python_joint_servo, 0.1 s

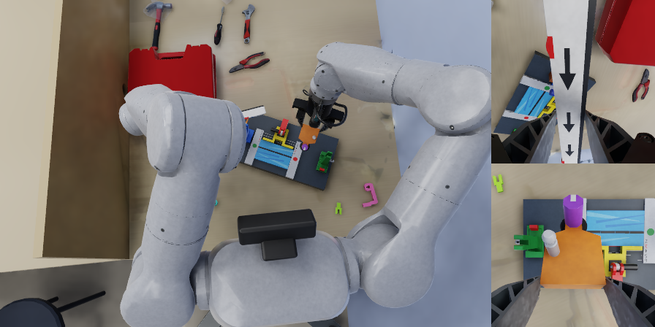R joints 36 -62 -64 -93 25 -31 51, 389 -189 180, -16 6 -99, 43 90 -1, 52. L joints -49 -111 109 -114 52 45 34, 414 114 223, 24 -44 -86, 97 16 18, 26. Camera 22 50 1057, 30 -3 -95, -10 -99 0
right.servo_j([0.620, -1.082, -1.116, -1.623, 0.440, -0.546, 0.883])
right.gripper.move(0.052)
left.servo_j([-0.852, -1.937, 1.902, -1.981, 0.902, 0.783, 0.593])
left.gripper.move(0.026)

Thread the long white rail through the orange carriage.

right.gripper.move(0.011)
left.servo_j([-0.804, -1.985, 1.901, -1.934, 0.980, 0.894, 0.497])
left.gripper.move(0.000)
